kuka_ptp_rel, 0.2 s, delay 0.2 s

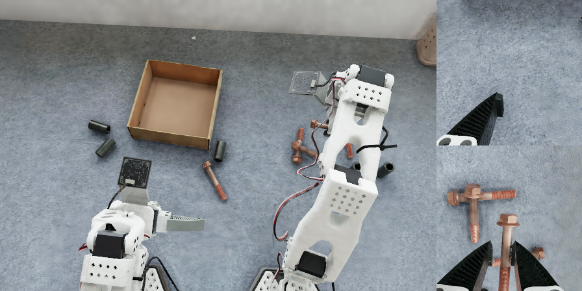R joints 16 37 -43 89 3, 269 -199 71, 11 -4 -99, 95 -28 12, 8. L joints 2 -105 91 74 -89, 120 98 35, 50 -4 -86, -11 -99 -1, 114. Camera -6 -1 562, 41 -1 -91, 3 -100 2

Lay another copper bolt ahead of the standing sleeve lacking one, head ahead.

R: PTP_REL {A1 5.12, A2 2.47, A3 2.50, A4 -9.20, A5 -16.96}
R: GRIP(0.0)
